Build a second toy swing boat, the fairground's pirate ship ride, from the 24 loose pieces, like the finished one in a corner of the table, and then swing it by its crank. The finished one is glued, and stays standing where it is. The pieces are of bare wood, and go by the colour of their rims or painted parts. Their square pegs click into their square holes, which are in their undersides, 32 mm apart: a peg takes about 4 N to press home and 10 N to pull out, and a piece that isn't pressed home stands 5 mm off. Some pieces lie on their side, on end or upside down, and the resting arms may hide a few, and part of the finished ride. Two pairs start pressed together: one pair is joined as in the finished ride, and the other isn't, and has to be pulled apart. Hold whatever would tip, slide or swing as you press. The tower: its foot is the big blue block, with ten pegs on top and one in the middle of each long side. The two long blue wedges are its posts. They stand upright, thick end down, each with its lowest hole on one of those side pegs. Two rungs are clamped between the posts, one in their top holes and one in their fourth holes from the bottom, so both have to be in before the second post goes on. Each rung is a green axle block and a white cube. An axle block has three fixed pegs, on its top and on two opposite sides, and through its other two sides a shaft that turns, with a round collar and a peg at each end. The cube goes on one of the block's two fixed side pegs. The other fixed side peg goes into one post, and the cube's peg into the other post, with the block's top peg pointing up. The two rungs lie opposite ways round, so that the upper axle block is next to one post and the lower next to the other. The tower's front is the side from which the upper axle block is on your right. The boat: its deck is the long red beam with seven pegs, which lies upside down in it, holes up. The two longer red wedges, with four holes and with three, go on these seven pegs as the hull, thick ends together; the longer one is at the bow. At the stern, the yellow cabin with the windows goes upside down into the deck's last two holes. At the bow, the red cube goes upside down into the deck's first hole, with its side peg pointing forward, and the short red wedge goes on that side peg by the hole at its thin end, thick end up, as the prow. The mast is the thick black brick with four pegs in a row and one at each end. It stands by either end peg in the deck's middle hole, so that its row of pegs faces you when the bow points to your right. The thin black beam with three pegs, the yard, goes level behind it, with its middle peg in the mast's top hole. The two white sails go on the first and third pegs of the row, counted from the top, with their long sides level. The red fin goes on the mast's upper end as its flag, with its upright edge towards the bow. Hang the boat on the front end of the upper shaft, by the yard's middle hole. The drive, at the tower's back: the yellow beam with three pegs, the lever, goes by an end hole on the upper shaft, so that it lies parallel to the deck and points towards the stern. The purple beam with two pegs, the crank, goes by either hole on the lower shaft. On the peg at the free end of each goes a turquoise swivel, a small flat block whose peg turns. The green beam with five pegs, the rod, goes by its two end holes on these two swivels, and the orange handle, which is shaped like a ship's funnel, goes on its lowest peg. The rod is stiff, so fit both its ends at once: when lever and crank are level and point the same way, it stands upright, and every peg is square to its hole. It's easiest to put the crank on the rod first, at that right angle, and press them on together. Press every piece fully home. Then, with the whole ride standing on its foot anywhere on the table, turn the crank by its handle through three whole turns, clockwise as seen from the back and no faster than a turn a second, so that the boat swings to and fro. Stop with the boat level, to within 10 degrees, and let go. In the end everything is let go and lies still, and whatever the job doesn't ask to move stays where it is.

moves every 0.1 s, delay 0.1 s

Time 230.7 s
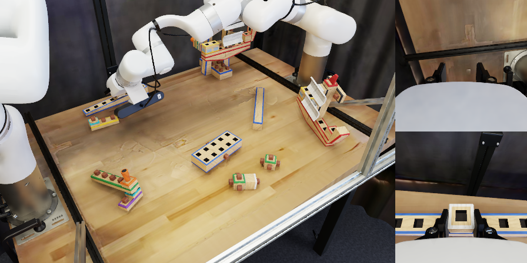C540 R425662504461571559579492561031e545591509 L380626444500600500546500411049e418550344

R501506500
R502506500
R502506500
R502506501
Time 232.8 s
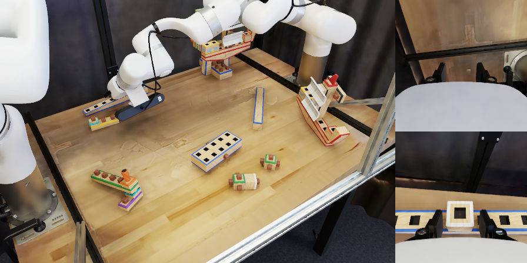C540 R425664505462571560579492560048e545592509 L380626444500600500546500411049e418551343

hold
R504492493 L511504498501504500508
R509484486 L522508497502508501508
R520472493 L541514494503516504506
R530463505 L554519492503523506500
R542458524 L559521490503530509500
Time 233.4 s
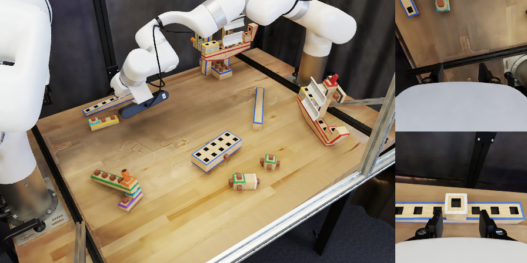C540 R431657502462571559579492560048e549582509 L393630443497600504531505405056e416555336

R549459533 L560522489503534510500
R552459538 L561522489502538511500
R552460538 L561522489501540513500
R541469529 L562522489498541513500
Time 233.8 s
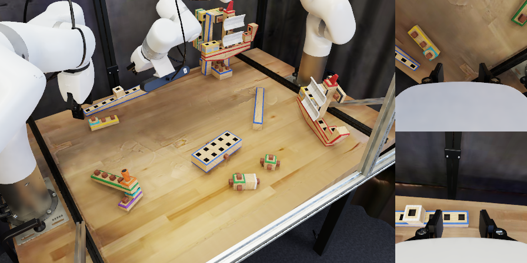C540 R449640514462571559579492561048e563556517 L418639439488598513480510403057e405559328

R530477522 L562521488497542514500
R515489511 L561518487495542513500
R504495504 L561515485493542513500
L561512484491541512500
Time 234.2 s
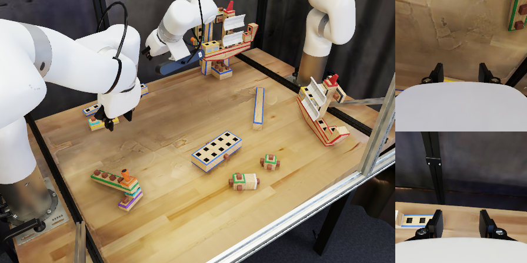C540 R459632521463571559579491560048e574546523 L442646435478596519426496433057e402549338

L561509482490541512500
L561506480489541511500
L562505478487541510500
L563504476485540509500
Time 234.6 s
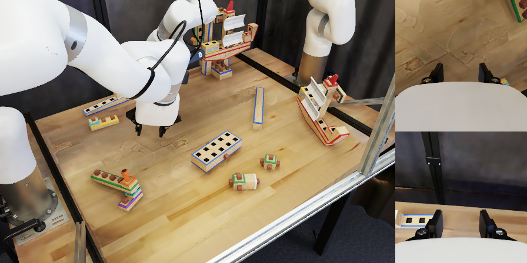C540 R459632521463571559579491560048e574546523 L465650429471594520404473489057e409541356

L565503475484540507500
L567503475484540506500
L566504476485540506500
L567504477485539505500
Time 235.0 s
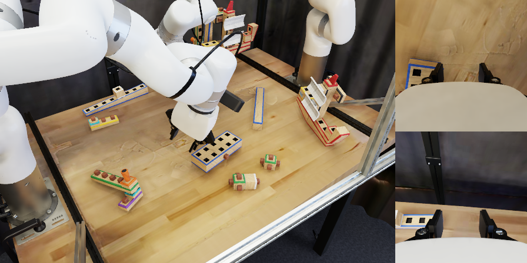C540 R459632521463571560579491560048e574546523 L486651421470594515416467544057e421542366

L568503477484537503500
L569503478484534501500
L569503479485532500500
L569503479487529499500
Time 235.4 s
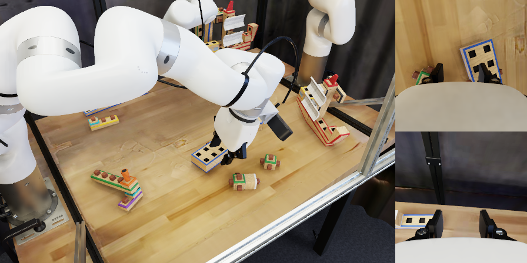C540 R459632521463571559579491560048e574546523 L515654411471595506461482591057e441556368

L569503478488526498500
L554506482491519497500
L540509487494513497500
L517515493497506499500
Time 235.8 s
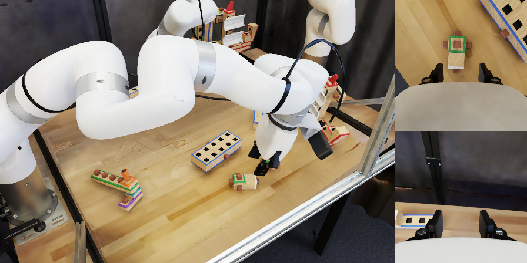C540 R459632521463571560579491560048e574546523 L538657403473596500493498600057e455572375

L503522498
L496514498
L496506500
hold
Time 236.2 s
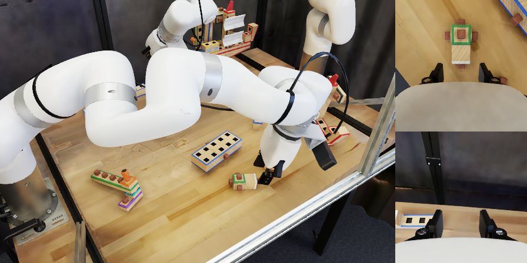C540 R459632521463571560579491560048e574546523 L540663402473596499496500600057e457577375

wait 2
L498507500
L496515499
L494518499
L494518500
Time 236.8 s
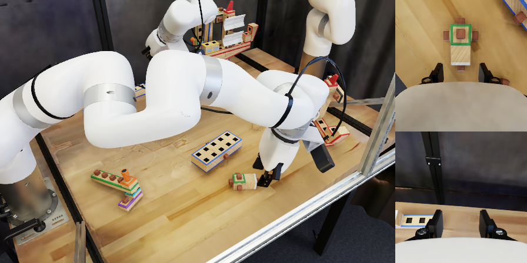C540 R459632521463571560579491560048e574546523 L540666402474597499496500600057e457577374

L495513501500501500500
L496509500
L497504499500500500460
L499501500500500500460
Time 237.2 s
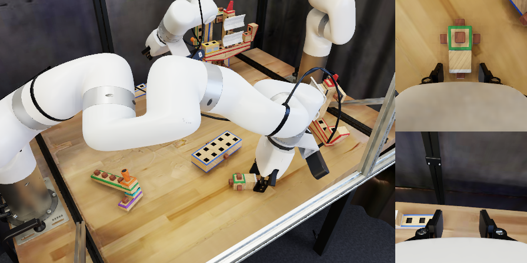C540 R459632521463571560579491560048e574546523 L538671402474597499497500600052e457577373

L500500500500500500460
L500500500500500500470
L500500500500500500470
L500501500500500500470
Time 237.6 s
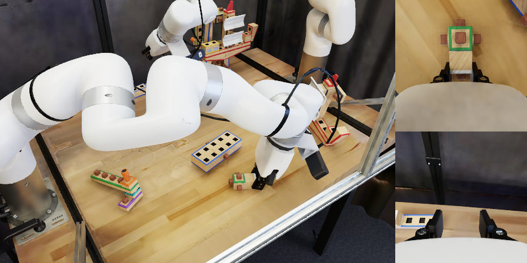C540 R459632521463571560579491560048e574546523 L538671402474597499497500600031e457577373

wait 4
R510493507 L500489500
R520486514 L500477500
R535474526 L496460493498499499490
R547467534 L490450485496497499490
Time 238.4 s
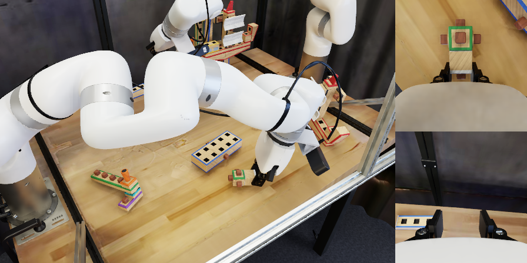C540 R465628525462571559579491561048e581542526 L537665401473596498497501600031e455574373

R552463538 L476455491492495498490
R552465537 L464465501489494498490
R541473529 L447481521490492499490
R530480521 L441491533491492498490
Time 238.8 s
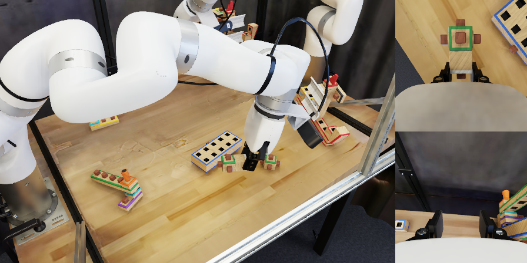C540 R482615538462571560579491561048e601534536 L529649398476596487492511599031e447561372

R516491510 L436497539491491498490
R505497504 L437498540492490497490
R501502500 L438499539494490495490
L439499539496490494490
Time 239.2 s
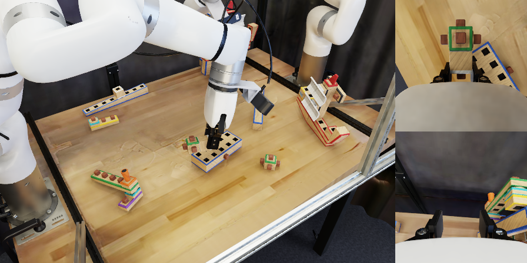C540 R490609543462571559579492560048e611534540 L503646415485595473481524595031e429545378

L439499538498490492490
L440499538500489490490
L440499535502489488490
L441500534504489486490
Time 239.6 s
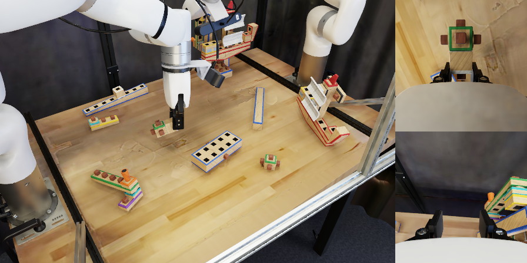C540 R490610543462571559579491560048e611534540 L479644434501597475471524593031e403536388

L445500529505490481490
L446498530510490481490
L445497531513490480490
L445498532515489479490
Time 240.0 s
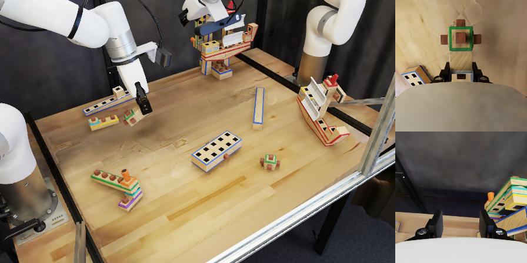C540 R490610543462571560579491560048e611534540 L456643451529595492463519591031e359542396

L444499533516488477490
L444499534517488476490
L444499535518488475490
L444499536518488474490
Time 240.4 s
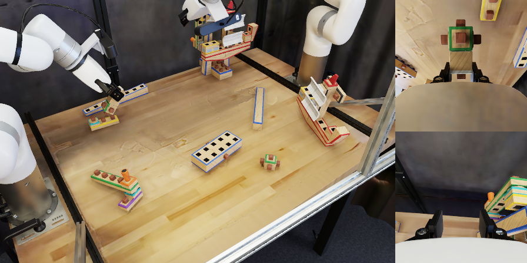C540 R490610543462571560579491560048e611534540 L433641468558578523455507589031e336559376

L444499536516489475490
L443499538516490476490
L446499535515491477490
L450501530514492478490
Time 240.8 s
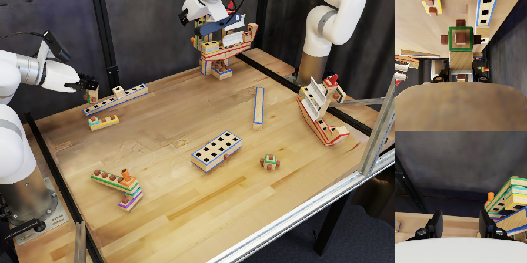C540 R490610543462571560579491560048e611534540 L410640483575545548446500584031e323586362

L469507511512494482490
L485513494509495485490
L499520492504498492490
L502526498500499497490
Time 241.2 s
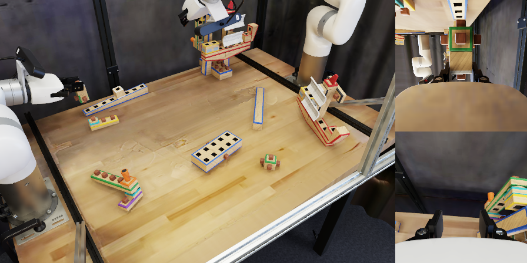C540 R490610543462571560579491560048e611534540 L399642487578520559440499580031e323614350

L502517500
L500505500
hold
hold
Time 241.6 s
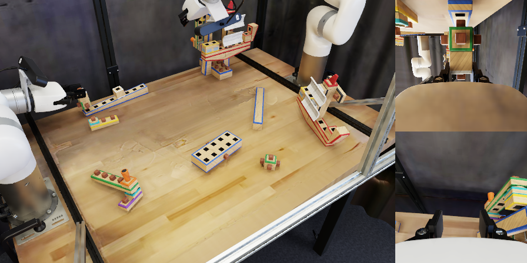C540 R490610543462571560579491560048e611534540 L400649486578518559440500580031e323617351

hold
Le497488504
Le493474509
Le493467511
Le494466512
Le496466513
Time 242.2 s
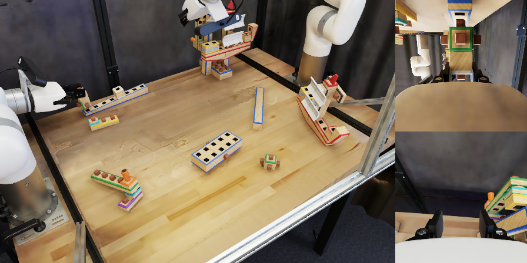C540 R490610543462571560579491560048e611534540 L399649486578517560439501579031e322608354

Le497466514
Le499466515
Le501467515
Le503467516
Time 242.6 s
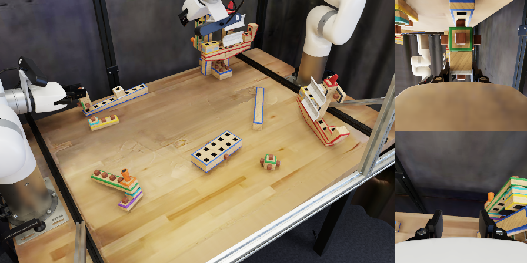C540 R490610543462571560579491560048e611534540 L400649486578517560439501580031e321594359

Le504467516
L498501501e506468517
L498501501e508468517
L498502501e510469517
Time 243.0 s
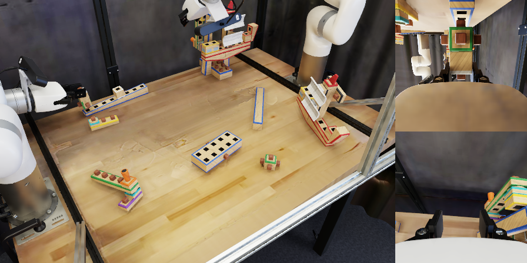C540 R490610543462571560579491560048e611534540 L400649486579517559440501580031e323581366

L498502501e511470517
L498502500e513471517
L498502500e515471517
L499502500e516472518
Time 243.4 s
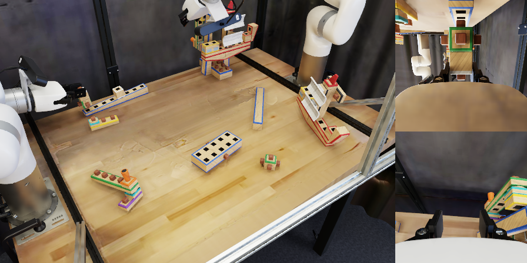C540 R490610543462571560579491560048e611534540 L400648486579517559440500580031e328568373

L498502500e517474519
L498502500e519475519
L498503500e520476519
L498503500e521478520
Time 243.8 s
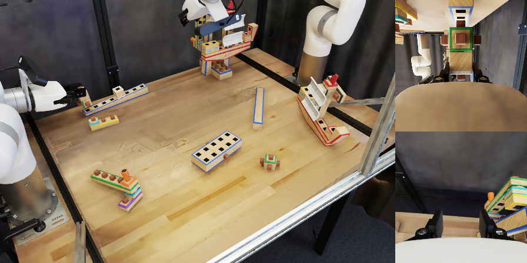C540 R490610543462571560579491560048e611534540 L400648486579517559440500580031e335558380

L498502500e522479520
L498502500e524480520
L498503499e525482520
L498503499e525484520
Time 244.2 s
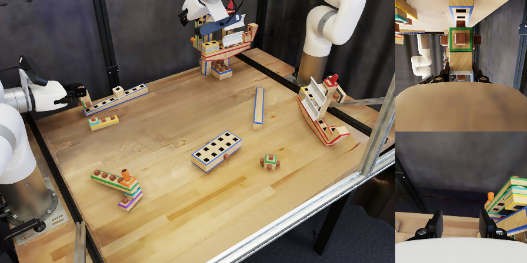C540 R490610543462571560579491560048e611534540 L400648486579517559440500580031e344549389

L497502500e526486520
L497502500e527487521
L497503500e528489521
L497503499e528491521
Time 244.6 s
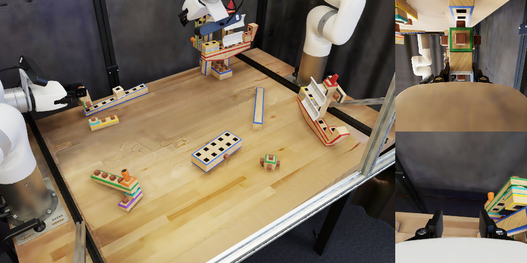C540 R490610543462571560579491560048e611534540 L400648486579517559440501580031e355544397

L497502499e529493520
L496502500
L496502500
L498500500
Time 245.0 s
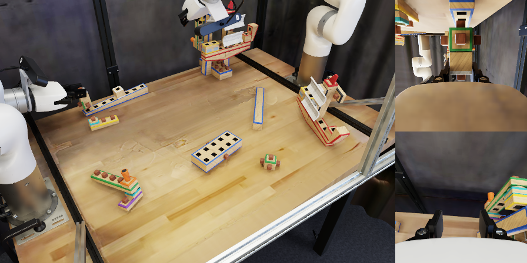C540 R490610543462571560579491560048e611534540 L400649486579518559440500580031e364541403

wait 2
L500501500
L500503499501499501490
L500505499
L501506499
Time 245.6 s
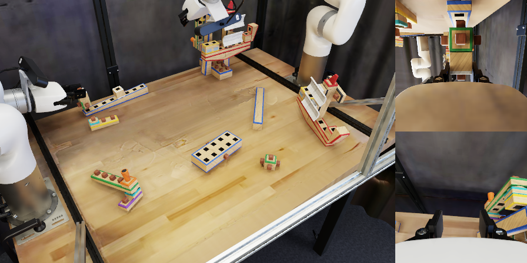C540 R490610543462571560579491560048e611534540 L400650486578518560439499579031e364541403

L501504500
hold
L500501501
L500502500
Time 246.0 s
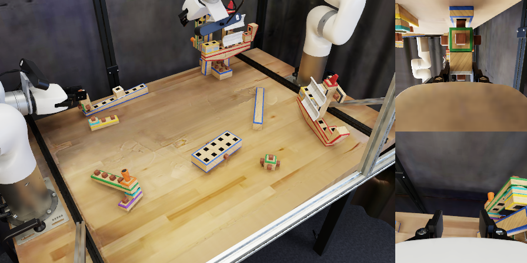C540 R490610543462571560579491560048e611534540 L400651486578518560439499579031e362542404

hold
hold
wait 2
L500502501
L500503501499501500490
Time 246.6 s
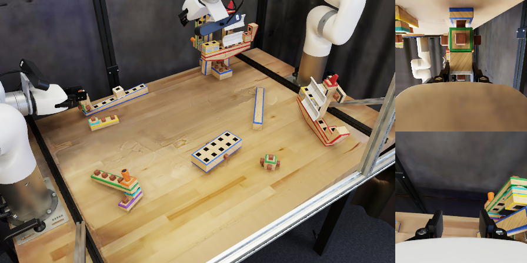C540 R490610543462571560579491560048e611534540 L400651486578518560439499579031e362542404

L500504501
L499504501
L500504500
L500503500
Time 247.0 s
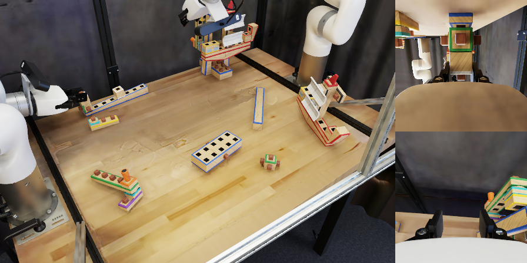C540 R490610543462571560579491560048e611534540 L400653486578519559440500580031e360543405

L500503500
L500503500
L500502499
hold
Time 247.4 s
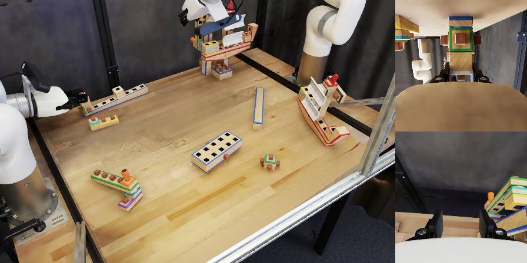C540 R490610543462571560579491560048e611534540 L400654486578519559440500580031e359544406

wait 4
L500501500499499500490
L500501499
hold
hold
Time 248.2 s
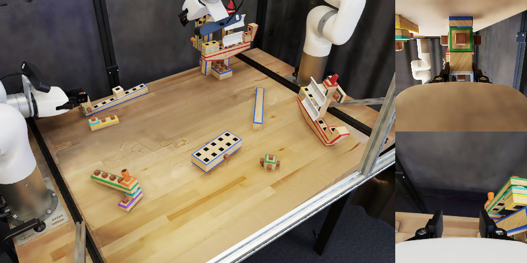C540 R490610543462571560579491560048e611534540 L400654486578519560439500579031e360544405

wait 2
L500502500499500501490
L500502500499501502490
hold
L500500500
hold
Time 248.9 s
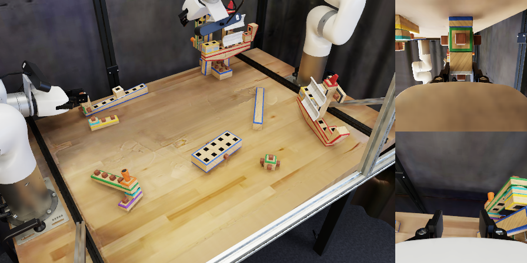C540 R490610543462571560579491560048e611534540 L400654486578520559440500580031e360543405

hold
hold
hold
R504501489500499500507 L500490500
R508502478499499500506 L500479500
